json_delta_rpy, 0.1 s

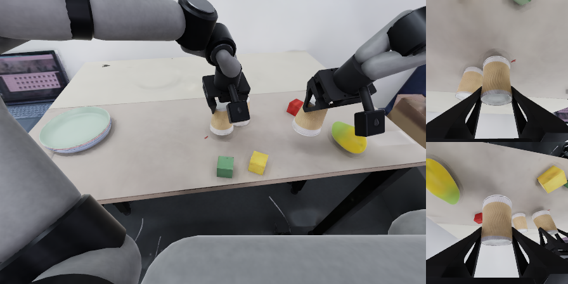R 431 -182 148, 42 11 -90, -25 97 0, 53. L 493 35 98, 25 6 -97, -26 97 0, 52. Base. Camera 65 61 406, 70 0 -72, 0 -100 0

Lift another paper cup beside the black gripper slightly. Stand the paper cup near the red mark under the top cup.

{"right": {"grip": 0.57}, "left": {"position": {"x": -0.5, "y": -1.6, "z": -4.7}, "rotation": {"roll": 0.2, "pitch": 0.4, "yaw": 0.1}, "grip": 0.55}}
